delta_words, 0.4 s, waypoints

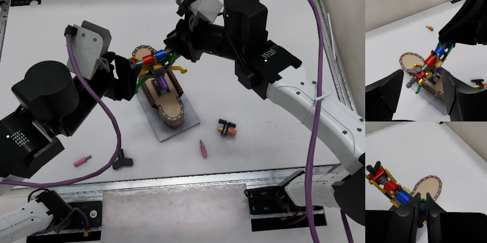R -37 518 383, -87 22 45, 46 -2 89, 9. L -125 482 302, 42 21 88, 90 -1 -43, 60. Camera 804, -1 94 33, 100 1 0

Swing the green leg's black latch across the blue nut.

R left 2 up 1 near 4 ccw 1 open 21 L away 1 tipaway 0 open 1
